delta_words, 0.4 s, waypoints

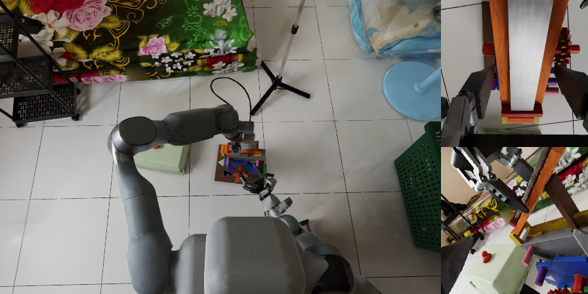R 112 1225 325, -52 7 85, 73 55 40, 100. L 92 1222 413, 25 97 -3, -11 0 -99, 59. Camera 1515, 0 95 32, 100 0 0

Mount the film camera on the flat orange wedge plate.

R right 7 down 2 near 8 tipright 1 close 9 L left 1 away 1 tipaway 0 open 4
